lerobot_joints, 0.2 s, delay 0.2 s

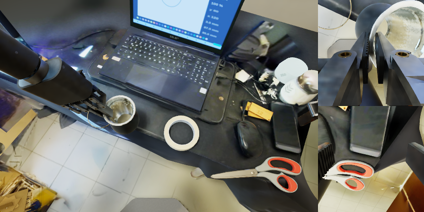R joints -57 64 88 -103 33 135 11, 455 -414 119, -3 0 -100, 0 -100 0, 75. L joints -122 -97 130 -101 -31 113 -62, 482 110 115, 2 -31 -95, 9 -94 31, 7. Camera 307 -27 546, 41 0 -91, 0 -100 0
{"right_j1.pos": -57.0, "right_j2.pos": 63.7, "right_j3.pos": 87.6, "right_j4.pos": -103.0, "right_j5.pos": 33.3, "right_j6.pos": 134.7, "right_j7.pos": 11.0, "right_grip.pos": 100, "left_j1.pos": -122.0, "left_j2.pos": -96.8, "left_j3.pos": 129.9, "left_j4.pos": -101.1, "left_j5.pos": -31.3, "left_j6.pos": 113.0, "left_j7.pos": -62.1, "left_grip.pos": 9}

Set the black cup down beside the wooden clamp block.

{"right_j1.pos": -57.0, "right_j2.pos": 63.7, "right_j3.pos": 87.6, "right_j4.pos": -103.0, "right_j5.pos": 33.3, "right_j6.pos": 134.7, "right_j7.pos": 11.0, "right_grip.pos": 100, "left_j1.pos": -124.9, "left_j2.pos": -96.1, "left_j3.pos": 130.4, "left_j4.pos": -102.0, "left_j5.pos": -34.4, "left_j6.pos": 114.4, "left_j7.pos": -64.6, "left_grip.pos": 0}
